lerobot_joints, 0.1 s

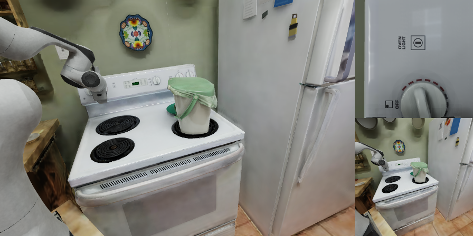R joints 86 50 -49 -99 154 143 9, 557 534 209, 55 77 -33, -18 -27 -94, 42. Camera 33 -436 438, 70 57 -43, 59 -80 -9
{"j1.pos": 85.7, "j2.pos": 50.4, "j3.pos": -49.4, "j4.pos": -99.1, "j5.pos": 153.6, "j6.pos": 142.6, "j7.pos": 9.2, "grip.pos": 54}

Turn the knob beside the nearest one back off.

{"j1.pos": 89.4, "j2.pos": 52.9, "j3.pos": -53.9, "j4.pos": -101.8, "j5.pos": 154.1, "j6.pos": 139.6, "j7.pos": -3.9, "grip.pos": 56}
